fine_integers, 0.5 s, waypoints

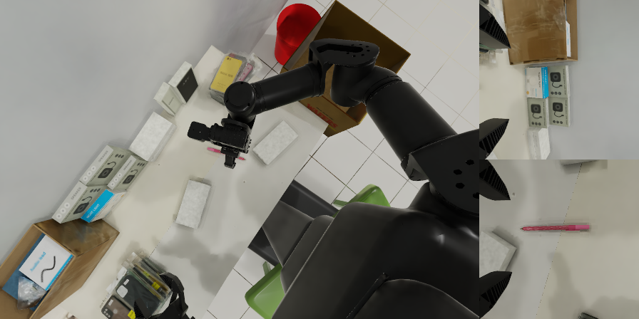R 347 -142 111, -9 -3 -100, 30 -95 0, 94. L 336 353 198, 96 -15 -25, -16 -99 -2, 94. Camera 296 -63 857, 3 -7 -100, -82 -57 2
34708,-14236,11127,30835,4760,-1469,9440,33585,35333,19835,24140,-2125,18716,9440

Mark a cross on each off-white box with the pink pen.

34752,-14022,11248,30878,4805,-1406,9436,33602,35323,19852,24116,-2124,18725,9440
